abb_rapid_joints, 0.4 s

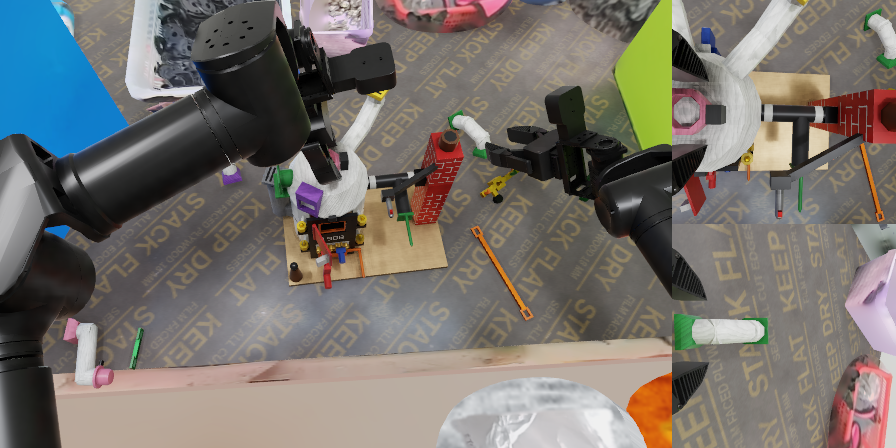R joints -71 -48 76 -61 -63 26 26, 691 -311 72, 64 43 -63, 56 -83 0, 50. L joints -104 16 -89 -75 30 66 -71, 550 10 229, 3 -25 -97, -99 -13 0, 53. Camera 146 3 873, 42 0 -91, 0 -100 0
T_ROB_R: MoveAbsJ [-71.1,-47.9,76.3,-60.6,-62.6,25.6,25.8], vmax, fine, tool0;
T_ROB_R: g_MoveTo 50.5;
T_ROB_L: MoveAbsJ [-104.0,15.7,-89.0,-75.4,30.2,66.2,-71.0], vmax, fine, tool0;
T_ROB_L: g_MoveTo 52.6;

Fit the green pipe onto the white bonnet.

T_ROB_R: g_MoveTo 50.2;
T_ROB_L: MoveAbsJ [-108.0,16.5,-89.6,-75.3,30.1,66.1,-74.7], vmax, fine, tool0;
T_ROB_L: g_MoveTo 53.4;
